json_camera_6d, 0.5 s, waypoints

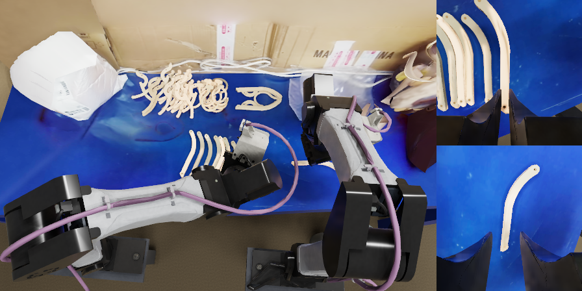R 242 24 798, 44 29 85, 15 91 -39, 32. L 53 73 775, 26 -29 92, 92 36 -15, 8. Camera 815, 1 -33 -94
{"right": {"position": [0.242, 0.024, 0.798], "rotation": [0.885, -0.302, -0.356, 0.153, 0.908, -0.390], "gripper": 0.032}, "left": {"position": [0.053, 0.073, 0.775], "rotation": [0.284, -0.888, -0.361, 0.923, 0.355, -0.150], "gripper": 0.008}}

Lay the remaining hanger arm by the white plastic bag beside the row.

{"right": {"position": [0.255, 0.028, 0.807], "rotation": [0.868, -0.243, -0.434, 0.083, 0.931, -0.355], "gripper": 0.032}, "left": {"position": [0.050, 0.076, 0.784], "rotation": [0.289, -0.885, -0.365, 0.926, 0.356, -0.129], "gripper": 0.000}}
